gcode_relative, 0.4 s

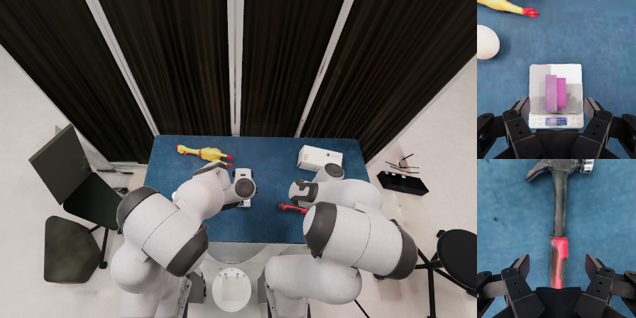R 330 -376 95, -2 1 -100, -98 18 2, 68. L 389 -55 105, 36 1 -93, -1 -100 -2, 68. Camera -82 -25 1197, 51 -1 -86, 0 -100 2

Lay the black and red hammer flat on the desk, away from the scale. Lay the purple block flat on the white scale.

T1 G91 G1 X-0.1 Y-0.3 Z16.7 A0.0 B0.0 C0.0 S67.8
T2 G91 G1 X-5.7 Y0.4 Z15.4 A0.0 B-0.2 C0.1 S67.8
